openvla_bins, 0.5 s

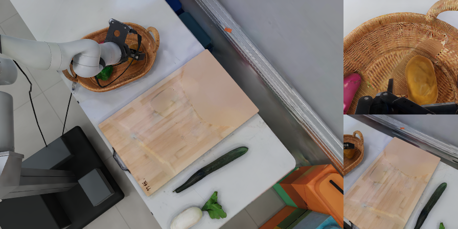R -167 -267 1109, 20 -29 94, 92 37 -8, 88. Camera 1102, 0 -23 -97

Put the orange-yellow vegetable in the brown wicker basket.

128 123 106 128 128 128 255
